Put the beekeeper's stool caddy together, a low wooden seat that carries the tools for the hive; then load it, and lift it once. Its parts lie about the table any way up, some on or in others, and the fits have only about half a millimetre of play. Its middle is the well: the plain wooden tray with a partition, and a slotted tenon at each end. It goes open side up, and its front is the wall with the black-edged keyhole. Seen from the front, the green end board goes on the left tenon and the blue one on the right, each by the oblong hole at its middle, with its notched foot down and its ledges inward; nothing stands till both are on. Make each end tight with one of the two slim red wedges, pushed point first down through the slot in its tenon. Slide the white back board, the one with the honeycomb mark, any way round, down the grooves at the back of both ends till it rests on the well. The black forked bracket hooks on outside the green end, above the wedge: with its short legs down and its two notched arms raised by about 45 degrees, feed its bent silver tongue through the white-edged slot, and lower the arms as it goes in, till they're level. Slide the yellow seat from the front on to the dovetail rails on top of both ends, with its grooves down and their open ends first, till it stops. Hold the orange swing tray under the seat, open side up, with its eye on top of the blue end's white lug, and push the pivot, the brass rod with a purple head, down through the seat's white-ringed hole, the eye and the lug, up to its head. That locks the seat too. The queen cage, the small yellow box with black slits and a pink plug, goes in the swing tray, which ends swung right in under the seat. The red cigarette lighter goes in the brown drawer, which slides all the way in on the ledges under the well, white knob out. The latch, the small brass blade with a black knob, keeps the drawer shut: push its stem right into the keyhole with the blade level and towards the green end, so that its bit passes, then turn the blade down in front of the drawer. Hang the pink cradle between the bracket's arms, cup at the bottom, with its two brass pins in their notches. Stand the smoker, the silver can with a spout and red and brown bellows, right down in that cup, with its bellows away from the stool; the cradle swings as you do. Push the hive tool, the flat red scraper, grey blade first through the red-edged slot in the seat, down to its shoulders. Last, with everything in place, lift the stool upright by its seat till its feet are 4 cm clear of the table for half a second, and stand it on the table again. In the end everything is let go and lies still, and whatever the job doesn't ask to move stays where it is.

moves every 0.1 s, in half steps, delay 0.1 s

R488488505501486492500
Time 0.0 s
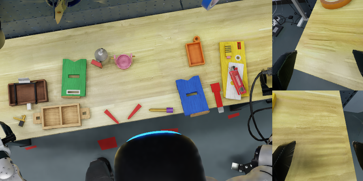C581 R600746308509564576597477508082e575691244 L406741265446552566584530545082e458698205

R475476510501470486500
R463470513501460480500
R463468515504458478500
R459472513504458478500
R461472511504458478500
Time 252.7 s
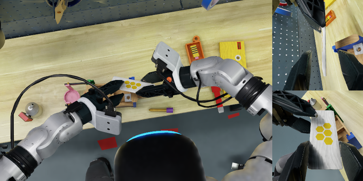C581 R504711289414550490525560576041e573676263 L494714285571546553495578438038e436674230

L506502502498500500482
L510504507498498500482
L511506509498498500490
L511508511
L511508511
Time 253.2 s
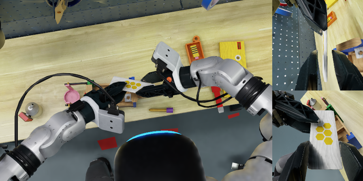C581 R504711289414550490525560576041e573676263 L496715286572545553497578438021e437676231

L509510511
L505508508
L507508509
L507510509
L511510511
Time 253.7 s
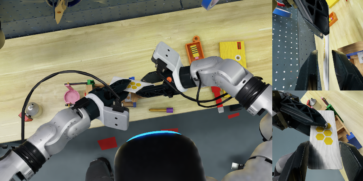C581 R504711289414550490525560576041e573676263 L499716288572545553497578437021e438678232

L509510511
L507508511
L504508506
L500504504
L500502502498500500480
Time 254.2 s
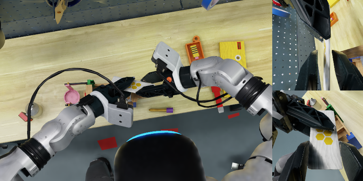C581 R504711289414550490525560576041e573676263 L500717290572545553497578437021e440681234

L500500502500500500480
L500500502500500500492
hold
hold
hold
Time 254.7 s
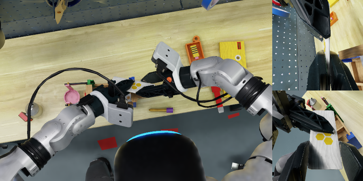C581 R504711289414550490525560576041e573676263 L500718290571546553497578437004e440681234

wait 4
R498500500500498502514
R498500500500498502511
R500502500500498500509
R502504498
R502504498
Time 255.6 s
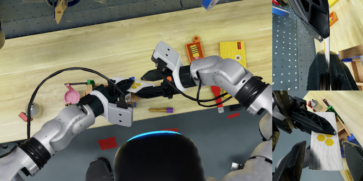C581 R503710289413548489524560576052e573676263 L500718290571546553497578437004e440681234

hold
hold
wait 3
R518490501 L492496501484496503497
R538480503 L484492505470492506497
R559474490508504503500 L480492505461490507497
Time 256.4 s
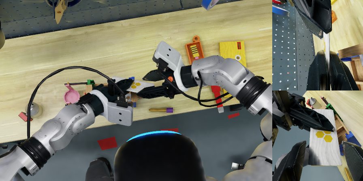C581 R506710289414550489525559577052e574675262 L500717290570549552497575434004e440680235

R564474475514508505500 L478496504459488507497
R548474471516508507500 L480500503468490506497
R534476472525512510500 L478502502467490508497
R536484469531516510500 L474504504463490509497
R532490470537520509500 L471508506457488509497
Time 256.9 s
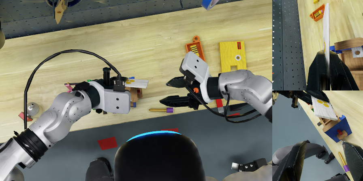C581 R519708283414551501531551580052e585670252 L496716290564565541498555416004e439677239

R518488479543520509500 L468514506453486509497
R499496490545522509500 L470518506453486509497
R490502493546522507500 L470520506453486509497
R472510502544522505500 L470528504453486511497
R464520501542522503500 L468532502453486511497
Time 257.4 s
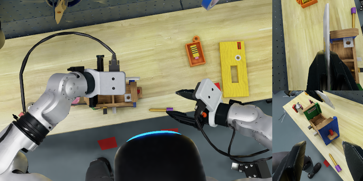C581 R522709279415541533545526585052e590671238 L491718292556581520503522402004e442675246

R450530504536520503500 L472538502461488509497
R449536506532518500500 L476540502471490506497
R458534505524514498500 L484534503482494505497
R466530502516510497500 L488518503492498503497
R470524500510506497500 L492504505
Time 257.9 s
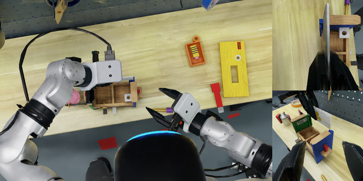C581 R512714281420530551556508583052e584684235 L487725292552585506508502400004e446676250

R472520498508504499500 L494498504
R478518496 L496498504
R482516495502502500500 L498496504
R482512495502502500500 L498496504
R482512493504502500500 L498498504
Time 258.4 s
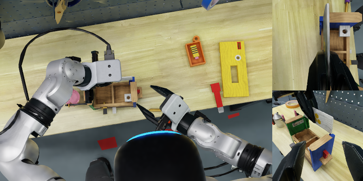C581 R507717283422527556559503581052e579690236 L487725292551586505508501400004e446676251

R482510493 L498498502
R482510493502500502500
R487508491
R491506489
R495502488
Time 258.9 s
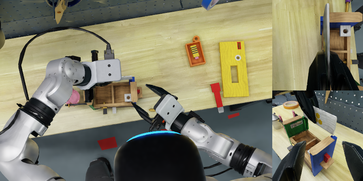C581 R504719284423526558560500580052e576692236 L487725292551586506508502400004e446676251

R495500488
R495500486
R495500486
R495500490
R498502494
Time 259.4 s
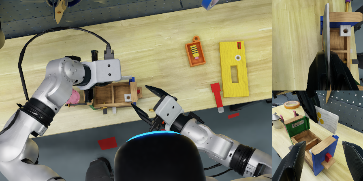C581 R504719283423525558560501580052e576693236 L487725292551586506508502400004e446676251

R498502496
hold
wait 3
L498506500498500500497
L498510500494502500497
L498514500
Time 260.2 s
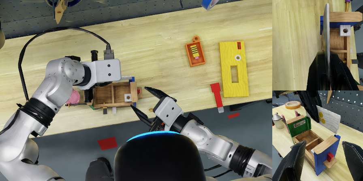C581 R503719283422525558560501580052e576693236 L486725292551586505508501400004e446676251

L502514500
L500516498
L502520498
L502518496
L502520496
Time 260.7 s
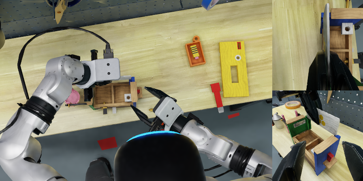C581 R504719283422525558560501580052e576693236 L486727292551586503507500400004e447677251

L502520496
L500522496
L500522498
L500524498
L502522498
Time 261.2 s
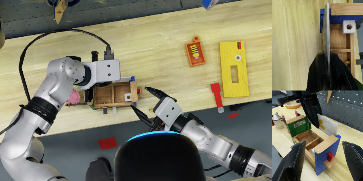C581 R504719283422525558560501580052e576693236 L486731292551586503507499400004e448678251

L500522498
L500522498
L500522496
L502522496
L502522496
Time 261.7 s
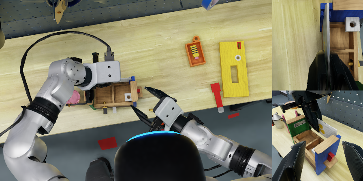C581 R504719283422525558560501580052e576693236 L486734292551586503507499400004e449680252

L500520496
L500522496
L500524496
L500520496
L500512496
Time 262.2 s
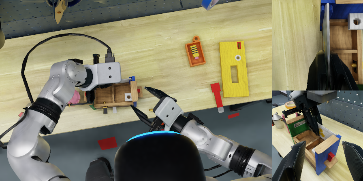C581 R504719283422525558560501580052e576693236 L486737293551586503507500400004e450681252

L500508496
L502508496
L500508496
L502508496
L500506496
L500506496
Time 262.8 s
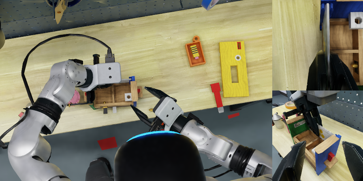C581 R504719283422525558560501580052e576693236 L486737293551586503507500400004e451681252

L500504496
L500500500
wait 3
L500498500500500500497
L502494502
L502494502500500498519
L502496502500502498519
L502494502502502498515
L502494502
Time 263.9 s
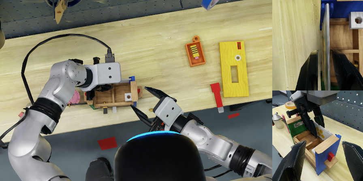C581 R504719283422525558560501580052e576693236 L486737293551586503507500400021e451681252

L502494502
L500496502
L500496502
L500496502
hold
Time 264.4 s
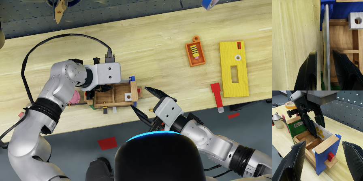C581 R504719283422525558560501580052e576692235 L486737293552585503506500400022e451681252

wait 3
R527510510492510495505
R555522518483520491505
R553518518484518493500
R555516522482520495506
R562520525480522493506
R557518522482520493500
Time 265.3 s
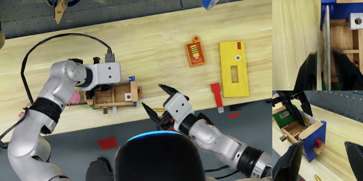C581 R513723285431536563568505573060e579690234 L486737293552585504506500400022e451681252

R556518524482522493506
R564520527481524491506
R557518522483522491500
R561518522482522493506
R566522525480524493506
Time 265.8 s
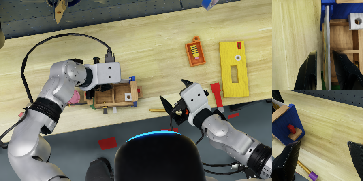C581 R525728290444549567579508560068e582687234 L486737293552585504506500400022e451681252

R560520524483522491500
R564522525483524491506
R570522527481526489506
R562516525485522491500
R564518525483522491500
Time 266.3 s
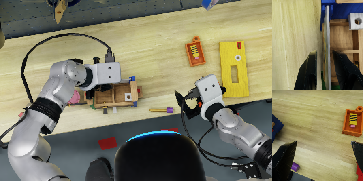C581 R537733294458562567588510546078e584684235 L486737293552585504506500400022e451681252

R572520529481524491500
R564516527485522491500
R566518525483524491500
R574520527481526489500
R564516527485522491500
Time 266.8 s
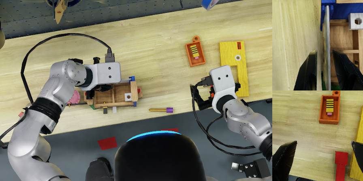C581 R549738299472573562594509532078e585683238 L486737293552585504506500400022e451681252

R567516523485522491500
R565514523487522491500
R562514525485522491500
R547508517490518493500
R537506515492514495500
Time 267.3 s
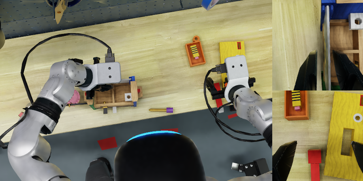C581 R561743303486582556598505517078e584682242 L486737293552585504506500400022e451681252

R533502514494514498500
R535502517494514498500
R529502514494512498500
R527500514496510498500
R523498514496508498500
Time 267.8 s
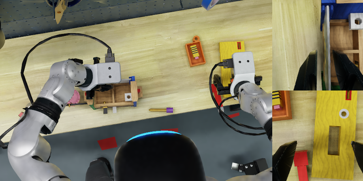C581 R567745305494585552600502510078e582682245 L486737293552585504506500400022e451681252

R523500512496510500500
R521500512496510500500
R517500509498508500500
R513496509
R507494509
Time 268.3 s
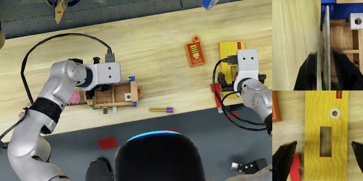C581 R570746305497587549600500506078e582682247 L486737293552585504506500400022e451681252

R505492510
R505492510
R505492510
R506494506
R504494506
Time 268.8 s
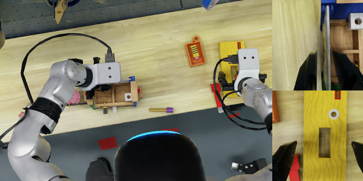C581 R570746306497587549600501505078e582682247 L486737293552585504506500400022e451681252

R504494504
R504496502
hold
hold
hold
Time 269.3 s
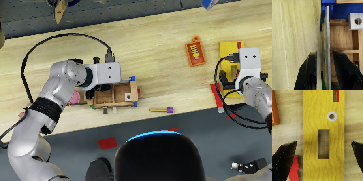C581 R571745307497587550600501504078e581682247 L486737293552585504506500400022e451681252

R500506504
R500512506
R499516508
R500518506
R499518508
R501518508
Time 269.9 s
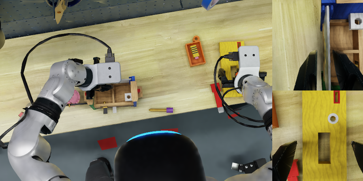C581 R570747308496587550600502503078e580683249 L486737293552585504506500400022e451681252

R500514504
R502514504
R498516506
R497518508
R500520506
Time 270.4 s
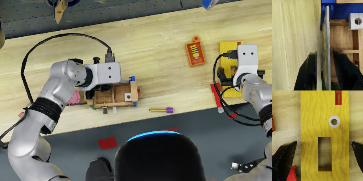C581 R570750310496586550600502503078e577684251 L486737293552585504506500400022e451681252

R502516504
R500510500
R500504498
R496502500498496498460
R498504500498496498460
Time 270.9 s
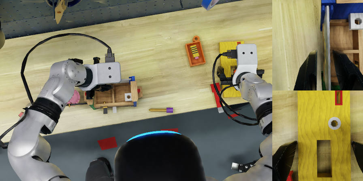C581 R571752311497586550600502503074e576685252 L486737293552585504506500400022e451681252

R498504498498496498460
R498504498500498498460
R498504496500498500460
R498504496
R498504496
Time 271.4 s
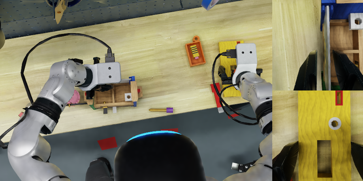C581 R571752311497586550600501505070e575685252 L486737293552585504506500400022e450681252

R498504496
R500502496
R500502496
R500502496
R500504496
R500502496
R500502496
R500502496 L492480497
L482462497502498500500
L494438494514496499512
L513428491528494496512
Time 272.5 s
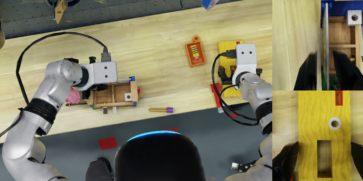C581 R570752311496586551600502505070e575685252 L484733293551586506507502400025e448679250

L529430486536492495519
L535438484541492493513
L537444487543492493515
L533450488542490495509
R498478502500502502490 L531456488542490495511
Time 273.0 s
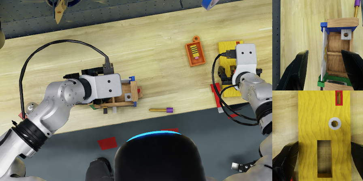C581 R570752311496586551600502505070e576685252 L488720290552579531514529405050e440675241

R494454506502500504490 L529462488544490495507
R468444506505502520490 L525468488544490497510
R439440516512504535490 L525472490546490497507
R421446512513504545490 L525478488546488497510
R421448512513504547490 L527486484544490497507
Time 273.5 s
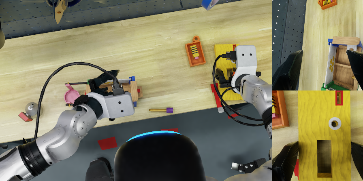C581 R565746307487587548599513505070e580683249 L494714287550563559522556420066e438677235

R423448513515504547490 L527490484544490497510
R423446514515506549490 L525496484544490499507
R423446514515506549490 L528504480544490497509
R419446514513506549490 L528508478542492497506
R421446512513506549490 L526518478542492499500
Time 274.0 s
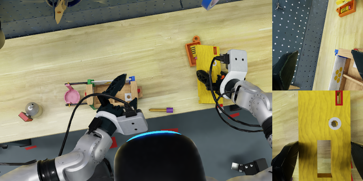C581 R550740304462577551590543502070e581685244 L500714285545539580530578445080e442686230

R421446510513506549490 L530520476542492499500e541552463
R423446511515506549490 L532526472542492497500e547552463
R423446511515506549490 L530528472544492497500
R425444511513506549490 L530538472544494499500
R427446509513506549490 L532546468542494499500
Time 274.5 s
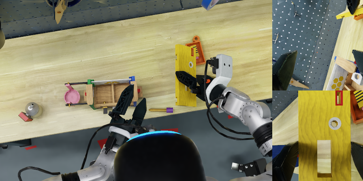C581 R535734302440559554571570502070e579689240 L505719283537510592535591476081e452696225

R433448507511506545490 L530554468536496499500
R443454508511506539490 L528554468530498498500
R453458509510504533490e471524488 L524552470524500500500
R469466510508504523490e477520490 L520536471514502499500
R479472511509504517490 L514520477504504500500
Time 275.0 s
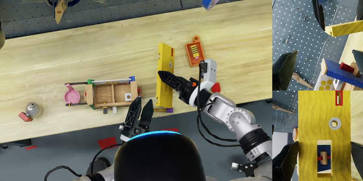C581 R522728300428539557548588502070e574694237 L509728282531485594536593503081e464703224

R485474513509504515490 L513506481
R477474510509502517490 L515502481498506498500
R481476511507504515490 L515502481498506496500
R481476511507504513490 L515502481498506496500
R479476509507502513490 L513502485
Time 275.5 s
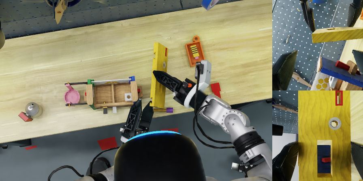C581 R519727300425532558540591502070e571696236 L509730280532484593535593504081e466704224

R481476507507502513490 L509502491
R483478507507502513490 L504500494
R489480509507502509490e484508497 L502500498
R493484510506502506490e488508497
R497484510506502502490
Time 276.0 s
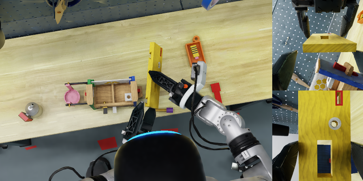C581 R516725300424526559535594503070e569697235 L510730279533484593536593503081e466704223

R501486512506502502490
R499484510506502502490
R497484510506502502490
R497486510506502502490
R497490508
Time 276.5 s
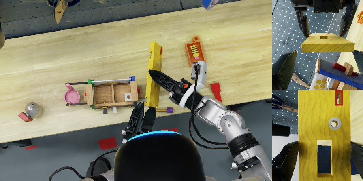C581 R516724300424525560534594504070e568697235 L510730279533484593536593503081e466704223

R498494504
hold
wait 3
L502500506
L503498510502502502500
L503498516
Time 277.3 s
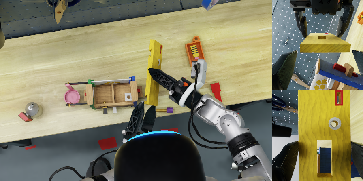C581 R515724301424524560534594505070e568698235 L511730279533483593537593503081e467704224

L501502518
L501502518
L501502520500500500500
L501500518
L501500518
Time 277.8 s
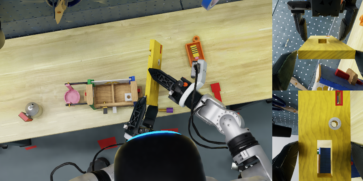C581 R515723301424524560534594505070e568698235 L512729283535482592537593504081e467704226

L501500518
L501500520
L503500520
L501500520
L499502514
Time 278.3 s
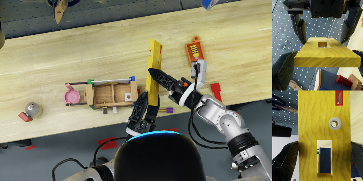C581 R515723301424524560534594505070e568698235 L513728286535482592537593504081e468704228

L495502510
L496502506500500502460
L496502506500500502460
L496502506500500502460
L496502504500500502460
